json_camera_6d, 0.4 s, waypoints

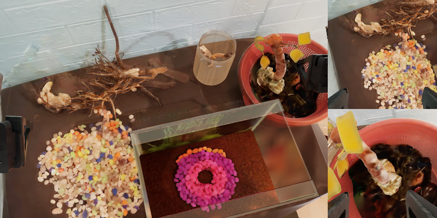R 309 -93 621, -25 -34 91, 97 -9 24, 48. L -240 28 446, 3 -21 98, 100 5 -2, 62. Camera 754, 0 -38 -92
{"right": {"position": [0.309, -0.093, 0.621], "rotation": [0.001, -0.937, -0.350, 0.968, -0.086, 0.236], "gripper": 0.048}, "left": {"position": [-0.240, 0.028, 0.446], "rotation": [0.041, -0.976, -0.214, 0.999, 0.047, -0.021], "gripper": 0.062}}

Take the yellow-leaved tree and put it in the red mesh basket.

{"right": {"position": [0.308, -0.084, 0.625], "rotation": [-0.004, -0.950, -0.312, 0.970, -0.080, 0.232], "gripper": 0.048}, "left": {"position": [-0.240, 0.028, 0.447], "rotation": [0.041, -0.976, -0.214, 0.999, 0.047, -0.021], "gripper": 0.062}}
